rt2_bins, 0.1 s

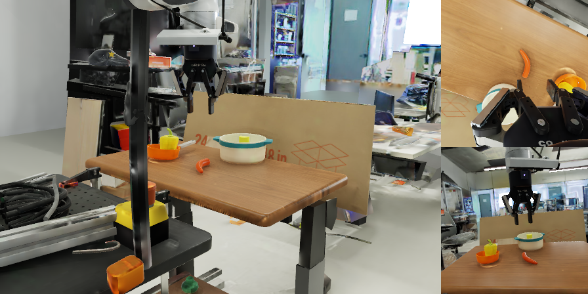R 525 -49 145, 0 0 -100, -45 89 0, 45. Camera -116 -754 273, 69 69 -23, 71 -71 0

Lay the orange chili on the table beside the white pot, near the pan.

0 127 128 129 128 128 126 125
